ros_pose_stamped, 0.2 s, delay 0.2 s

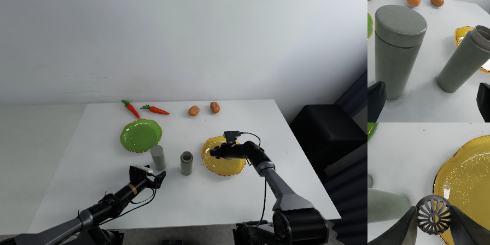R 321 -190 154, 45 42 -79, 27 -90 -33, 32. L 241 92 147, 71 -58 -41, -48 -82 32, 90. Camera -69 -17 854, 64 -3 -77, -5 -100 0
right_pose: {position: {x: 0.3211, y: -0.1903, z: 0.1542}, orientation: {x: -0.941, y: -0.088, z: -0.258, w: 0.200}}
right_gripper: {position: 0.0320}
left_pose: {position: {x: 0.2409, y: 0.0916, z: 0.1466}, orientation: {x: 0.829, y: -0.137, z: 0.470, w: 0.270}}
left_gripper: {position: 0.0905}

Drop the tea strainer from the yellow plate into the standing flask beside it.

right_pose: {position: {x: 0.2982, y: -0.1715, z: 0.2251}, orientation: {x: -0.890, y: -0.046, z: -0.325, w: 0.318}}
right_gripper: {position: 0.0278}
left_pose: {position: {x: 0.2387, y: 0.0660, z: 0.1868}, orientation: {x: 0.849, y: -0.027, z: 0.397, w: 0.348}}
left_gripper: {position: 0.0920}
